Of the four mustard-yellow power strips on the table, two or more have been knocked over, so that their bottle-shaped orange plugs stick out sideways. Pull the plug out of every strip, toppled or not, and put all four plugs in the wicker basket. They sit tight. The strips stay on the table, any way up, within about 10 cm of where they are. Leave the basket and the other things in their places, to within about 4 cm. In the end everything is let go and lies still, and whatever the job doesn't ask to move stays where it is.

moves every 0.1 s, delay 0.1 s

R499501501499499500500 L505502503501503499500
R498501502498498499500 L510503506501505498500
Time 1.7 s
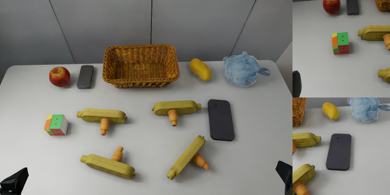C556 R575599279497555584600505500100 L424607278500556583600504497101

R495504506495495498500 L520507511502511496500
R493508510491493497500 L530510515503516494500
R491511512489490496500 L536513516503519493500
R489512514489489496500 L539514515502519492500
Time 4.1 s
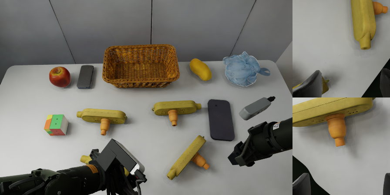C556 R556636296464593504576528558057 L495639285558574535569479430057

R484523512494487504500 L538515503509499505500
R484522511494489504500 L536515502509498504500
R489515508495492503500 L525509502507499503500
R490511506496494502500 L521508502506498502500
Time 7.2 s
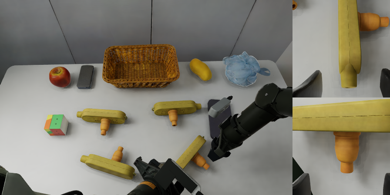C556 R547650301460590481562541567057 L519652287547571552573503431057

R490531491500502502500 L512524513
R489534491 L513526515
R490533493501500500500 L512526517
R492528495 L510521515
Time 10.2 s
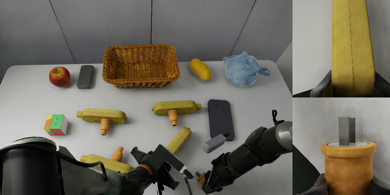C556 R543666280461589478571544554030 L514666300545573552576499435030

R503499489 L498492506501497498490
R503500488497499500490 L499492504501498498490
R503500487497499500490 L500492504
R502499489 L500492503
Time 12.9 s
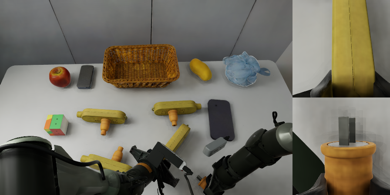C556 R544666277461589476571546554030 L514665301545572553578497437030

R501500495
R502500495
R501499495
R501499496
R501499497
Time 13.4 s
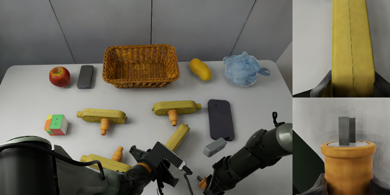C556 R544666277461589475571546554030 L514665301545572553578497438030

R501499497
R501499497
R502497504502503500490
R504494512504506500490
R507489523507511499490
R510485532509515498490
R510483537510516498490
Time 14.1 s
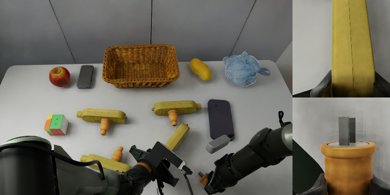C556 R545663281460590483576543549030 L514664301545571554578498438030

R509482542512515498490
R506481545512513498490 L506499494501502500490
R505482547511512498490 L512499489502503501490
R504482548511512498490 L520500483502504501490
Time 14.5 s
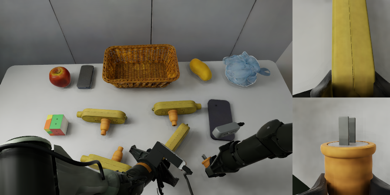C556 R546658294459591498583538542030 L514664301545571554577499437030

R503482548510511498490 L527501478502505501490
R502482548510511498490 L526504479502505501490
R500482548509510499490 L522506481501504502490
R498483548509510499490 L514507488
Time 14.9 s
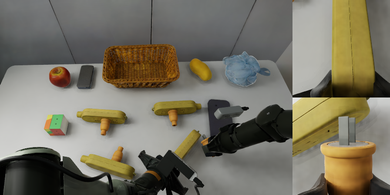C556 R546653308461591510588534534030 L522664295548570553573501432030

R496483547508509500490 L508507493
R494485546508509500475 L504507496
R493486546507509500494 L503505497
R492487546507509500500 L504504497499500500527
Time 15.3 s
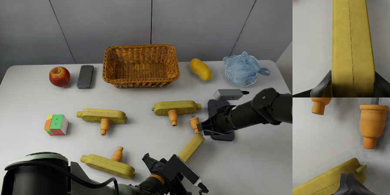C556 R543648322461590520590533529000 L523665294547571553573502432030

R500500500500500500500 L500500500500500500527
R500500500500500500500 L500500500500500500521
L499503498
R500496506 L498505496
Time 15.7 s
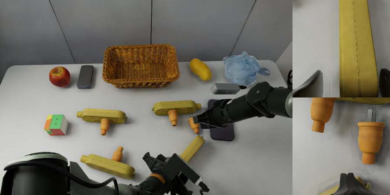C556 R542648324461590520590532528000 L524664295548569554573502432055

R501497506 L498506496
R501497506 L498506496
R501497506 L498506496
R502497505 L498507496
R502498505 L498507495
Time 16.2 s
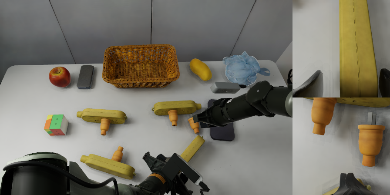C556 R542648325461590521591533527000 L524664295548569554573502432055

R501498505 L498507495
R501499506500501499500 L496503494
R502500507497501498500 L494499492
R502501510493501494500 L489490488498501501500
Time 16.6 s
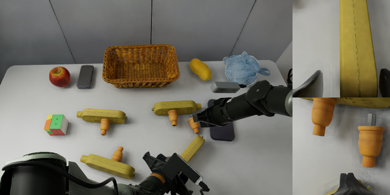C556 R542648326462590520591533526000 L524662295549568555573502432055

R503503511490500490500 L486484483
R503503513490500486520 L484481479498502500500
R504502512491501484520 L484481478
R504501509495501488513 L487490483497502501500
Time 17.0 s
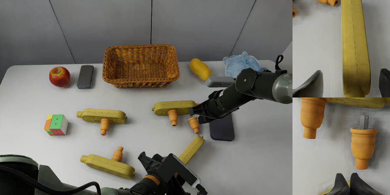C556 R542649329474596509594523524018 L520653291551566555573501431055

R504501508497502489530 L489492485498502501500
R502501507498501490529 L489494485497501501500
R501500508499501490516 L490494484497502501500
R501499507500501492500 L492497487497501501500
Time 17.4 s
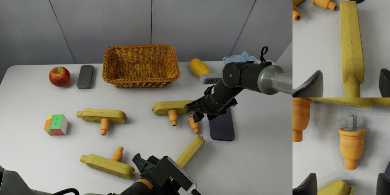C556 R543650331486599505597512522048 L517647288552565555572500431055

R501499506500501493508 L493500488497501501500
R500500506501501494508 L494501488497502501500
R500500505501500495505 L494501489497502501500
R499500505501500495500 L494501489497502501500
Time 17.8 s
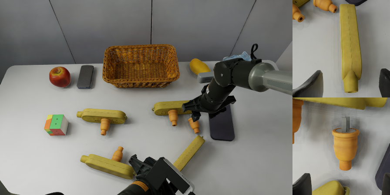C556 R543650331494600504597505522056 L516644287554564555572499431055

R499499505501500496500 L495502489497501502500
R499499505501500497500 L495503489497501502500
R499500505501500497500 L495503490497502502500
R499500505 L496505491497502501500
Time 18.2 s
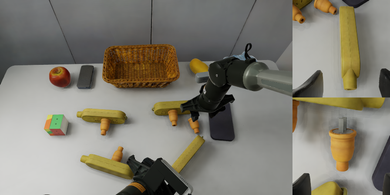C556 R543650332498600504598501522056 L514642286554564555572499430055

R499499504 L498507492497502502500
R499498504 L499509492497501502500
R499498503 L499508492497502502500
R499498504 L499508492497502502500
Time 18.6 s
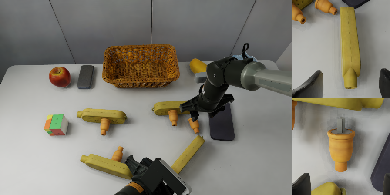C556 R544650332499600504598500522056 L514642285554564555572499430055

R499498504 L499508493497501502500
R499499504 L499509492497501502500
R499499504 L499509492497502502500
R499498504 L499508493497502502500
R499498504 L499509493497501502500
R499498504 L499508493497501502500
R499498504 L499508493497501502500
R499498504 L499508493497501502500
R499499503 L500508493497501502500
R499499502 L500508493497502502500
L500508493497502502500
L500508493497501502500
L500508493497502502500
L500508493497502502500
L500508493497502502500
L500508493497502502500
L500508493497502502500
L500508493497502502500
L500508493497502502500
L500508493497502502500
L500507494498501502500
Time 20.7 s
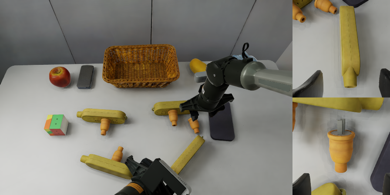C556 R543650332499600504598500522056 L514642285554565554572498430055

L500506495
L499505496
L499505497
L499505498
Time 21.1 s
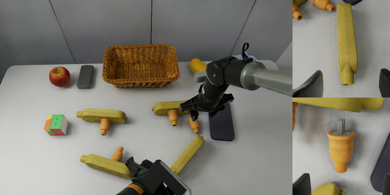C556 R543650332499600504598500522056 L514642284555565553571498430055

L499505498
L499505498
R500507500 L499505499
R500514499500501500500 L499505499
R500526498 L499505499
R501537495497501499500 L499505499
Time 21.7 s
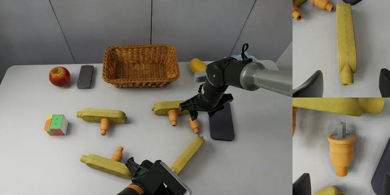C556 R543653333499600506598500521056 L514642284555565553571498430055

R501541494497501499500 L499505499
R501540495 L499505499
R501534496 L499505499
R502529497 L499504499
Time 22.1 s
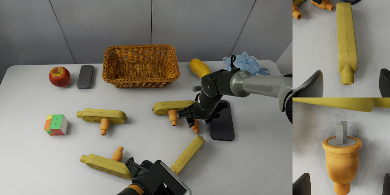C556 R543664332500600504598500521056 L514643284554565553571498430055

R502521497499501500500 L500502499
R502516497
R503511496
R503508496
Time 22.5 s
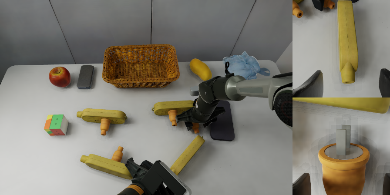C556 R543669332499600504598500520056 L514643284554566553571498430055

R503506496498501499460
R503505496498501499460
R503505496498501499460
R503505496498501499471
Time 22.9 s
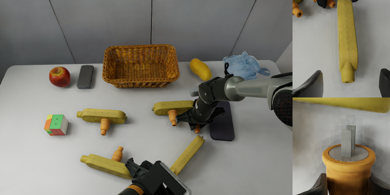C556 R543669332499600504598500520030 L514644284554566553571498430055

R503505496498500499471
R503505496498500499471
R503504496
R503504496
R503499496
R503493496
R503480496
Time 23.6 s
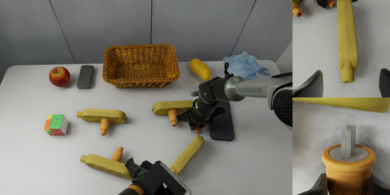C556 R543669332500600504598500519030 L514644284554566553571498430055

R502468496
R501465498
R500468499
R500480498
